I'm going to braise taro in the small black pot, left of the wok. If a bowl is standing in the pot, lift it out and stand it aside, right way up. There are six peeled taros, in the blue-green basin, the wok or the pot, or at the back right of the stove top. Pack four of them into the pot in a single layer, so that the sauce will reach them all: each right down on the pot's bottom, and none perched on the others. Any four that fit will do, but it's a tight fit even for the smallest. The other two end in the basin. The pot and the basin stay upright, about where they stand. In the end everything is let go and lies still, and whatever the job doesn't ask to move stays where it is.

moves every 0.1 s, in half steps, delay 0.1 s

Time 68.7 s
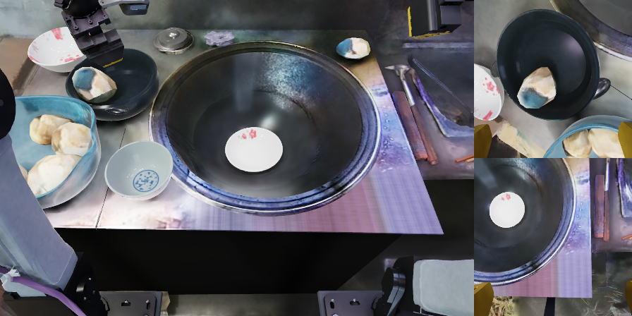C555 R569556337500587549600501499093 L441584378493593537546536419083

L463510468518446475494
L461500475525440471500
L466498484530438467500
L467504486532436466500
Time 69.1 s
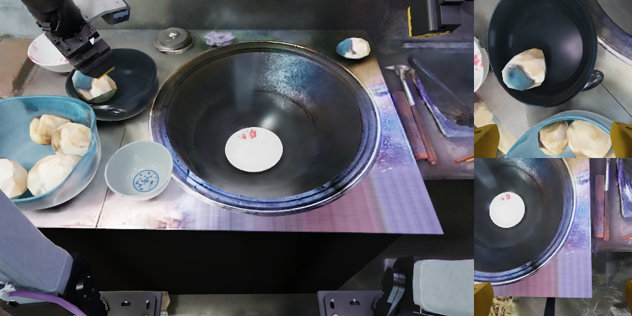C555 R569556337500587549600501499093 L434587371493591541569534436075

L466506487530436464500
L465502490530436464500
L464500491532438463500
L463500489533438462500
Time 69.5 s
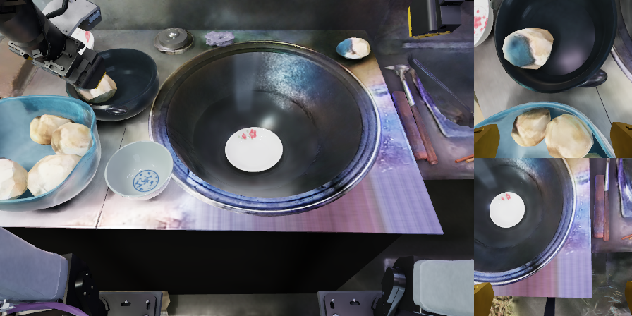C555 R569556337500587549600501499093 L428590365492587549590527466075

L464502488533440462500
L463500489533440462500
L464498491535442461500
L463498489534442459500
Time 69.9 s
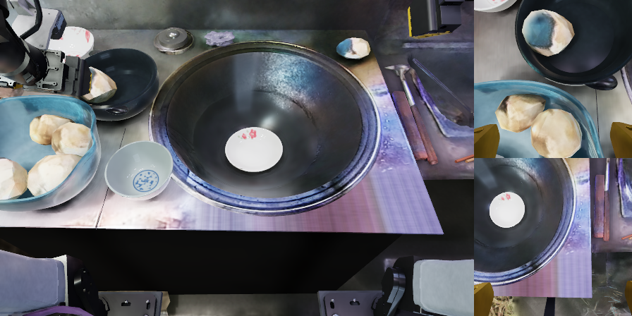C555 R569556337500587549600501499093 L422592359490582557599512500075

L463498489534442459500
L463496489536442459500
L463498489536444459500
L460496489536444459500
